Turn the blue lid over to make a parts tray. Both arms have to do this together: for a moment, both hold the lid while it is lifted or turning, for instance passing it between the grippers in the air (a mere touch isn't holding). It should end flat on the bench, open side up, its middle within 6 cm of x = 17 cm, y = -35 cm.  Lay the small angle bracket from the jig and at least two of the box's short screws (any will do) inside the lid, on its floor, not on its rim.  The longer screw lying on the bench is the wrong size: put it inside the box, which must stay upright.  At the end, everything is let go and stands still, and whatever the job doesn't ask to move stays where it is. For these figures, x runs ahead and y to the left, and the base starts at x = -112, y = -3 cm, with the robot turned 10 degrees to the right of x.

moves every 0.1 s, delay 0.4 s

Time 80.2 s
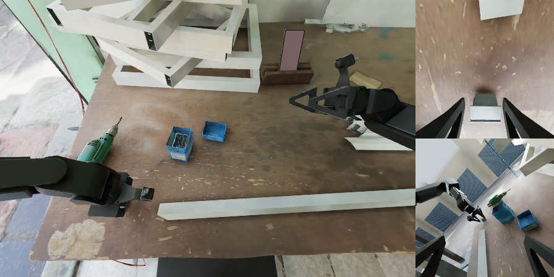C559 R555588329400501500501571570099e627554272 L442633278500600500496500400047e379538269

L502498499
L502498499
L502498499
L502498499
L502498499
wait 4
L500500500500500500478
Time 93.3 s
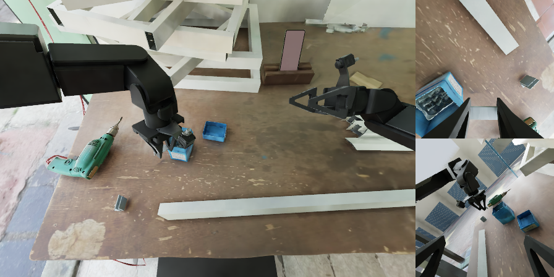C559 R555588329400501500501571570099e627554272 L473608307497595468429476434032e414531305

L528490523505516494500
L527486522506518495490
L528495514506520495490e531466511
L526506510505521496504
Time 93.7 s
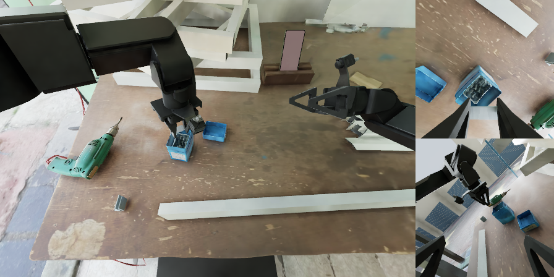C559 R555588329400501500501571570099e627554272 L482605317497597477415485449032e423531309

L512513517508522501500
L513517516506519500500
L511522517506517501500
L512519519506516501500
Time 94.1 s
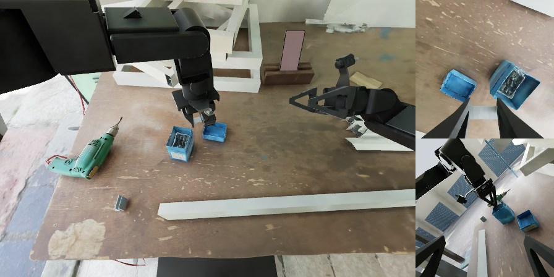C559 R555588329400501500501571570099e627554272 L493607326502599483405497470032e435525314

L506509514504509501500
L504508512504507501500
L506510512504509500500
L507510511503508500500e508510500
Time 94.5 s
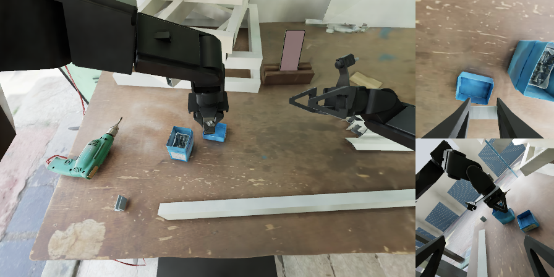C559 R555588329400501500501571570099e627554272 L501617332500600492400500503032e448520316

L506509508503507500500e504512500
L504511501
L502508501500502500500
L503505503
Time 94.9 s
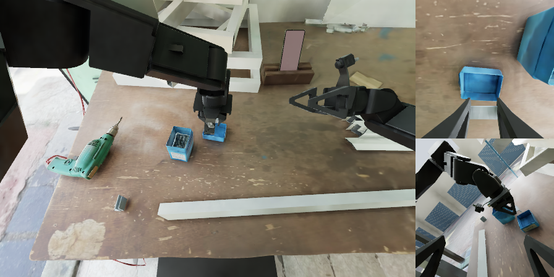C559 R555588329400501500501571570099e627554272 L503621337498600499401498516032e453522317

L501506502e498511499
L500507501500501500500e496514499
L502507498499500498500
L498503502
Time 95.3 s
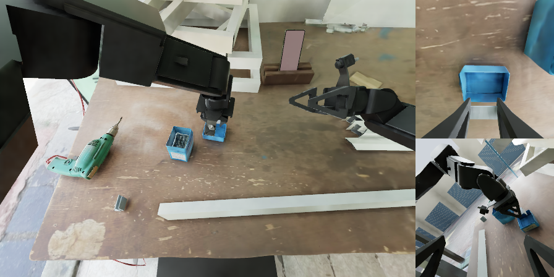C559 R555588329400501500501571570099e627554272 L505625338499600499402500519032e455526316

L497499505
L497498503
L498498502
L498498502
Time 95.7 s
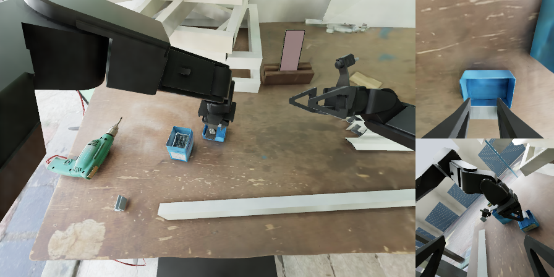C559 R555588329400501500501571570099e627554272 L506628337499600499402499521032e455530316

L498498502
L498498502
L498498502
L498498502500500500490
L498498502
L498498502500500500504
L498498502
L499498503
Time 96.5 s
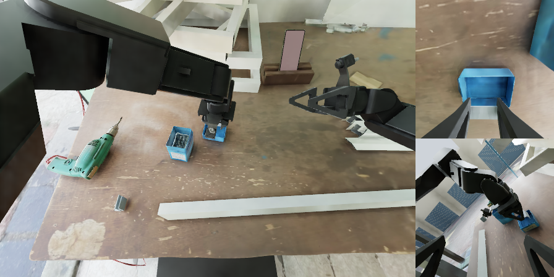C559 R555588329400501500501571570099e627554272 L506628337499600499402499521032e455530316

L499497503501499500490
L498498503
L499498501500500500504
hold
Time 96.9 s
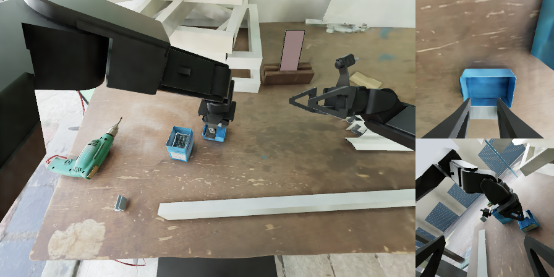C559 R555588329400501500501571570099e627554272 L506628337500600499402500521032e455530316

L499498501
L498505502501500501490
L497510502
L497511500500500500504
